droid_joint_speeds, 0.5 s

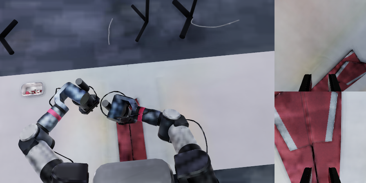R joints -73 -10 57 -68 -43 98 -18, 313 8 84, -4 -19 -98, -7 -98 19, 23. L joints -62 55 -46 -84 71 77 13, 403 208 122, 1 -15 -99, 63 -77 12, 22. Camera 1 -30 1305, 37 -2 -93, -10 -100 -2

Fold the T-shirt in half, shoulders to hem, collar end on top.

[0.23, -0.42, -0.52, -0.08, -0.22, -0.41, 0.58, 0.51, -0.21, -0.46, 0.04, 0.75, 0.00, -0.18, -0.20, 0.52]
